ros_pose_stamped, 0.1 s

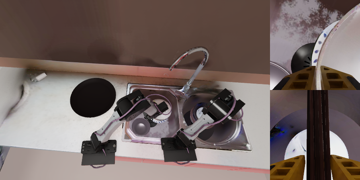R 216 -506 163, 39 -34 -85, -67 -74 -1, 32. L 242 -99 99, 39 -1 -92, 35 -92 16, 5. Camera -163 36 1095, 52 -3 -85, -4 -100 1
right_pose: {position: {x: 0.2165, y: -0.5060, z: 0.1631}, orientation: {x: 0.899, y: -0.346, z: 0.253, w: 0.092}}
right_gripper: {position: 0.0319}
left_pose: {position: {x: 0.2424, y: -0.0987, z: 0.0994}, orientation: {x: 0.961, y: 0.192, z: 0.196, w: 0.043}}
left_gripper: {position: 0.0045}

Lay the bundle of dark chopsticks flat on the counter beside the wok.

right_pose: {position: {x: 0.2107, y: -0.4993, z: 0.1594}, orientation: {x: 0.903, y: -0.348, z: 0.237, w: 0.086}}
right_gripper: {position: 0.0000}
left_pose: {position: {x: 0.2411, y: -0.0971, z: 0.0980}, orientation: {x: 0.963, y: 0.188, z: 0.190, w: 0.036}}
left_gripper: {position: 0.0176}
